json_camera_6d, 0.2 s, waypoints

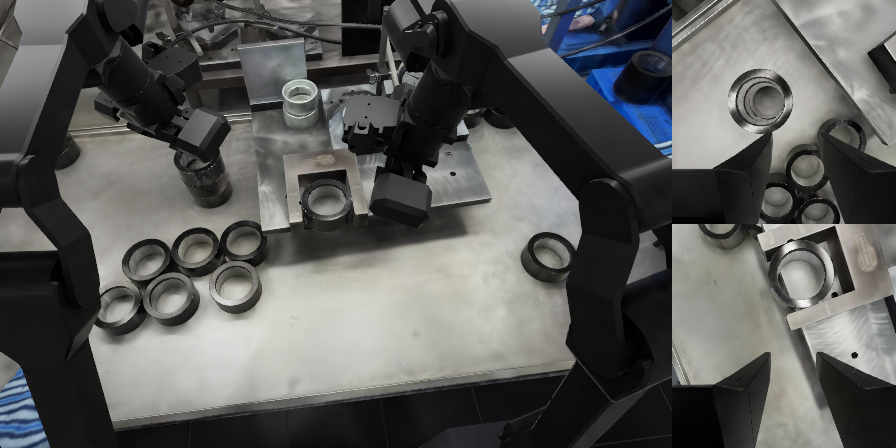R 67 -52 555, -25 46 85, 20 -83 51, 33. L -216 -116 620, 16 33 93, 87 40 -29, 34. Camera 632, -1 -54 -84
{"right": {"position": [0.067, -0.052, 0.555], "rotation": [-0.947, -0.297, -0.119, 0.197, -0.835, 0.514], "gripper": 0.033}, "left": {"position": [-0.216, -0.116, 0.620], "rotation": [0.467, -0.856, 0.220, 0.870, 0.400, -0.290], "gripper": 0.034}}

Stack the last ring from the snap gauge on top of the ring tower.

{"right": {"position": [0.140, -0.064, 0.531], "rotation": [-0.809, -0.587, -0.020, 0.529, -0.743, 0.411], "gripper": 0.034}, "left": {"position": [-0.216, -0.115, 0.620], "rotation": [0.467, -0.856, 0.221, 0.870, 0.400, -0.290], "gripper": 0.034}}
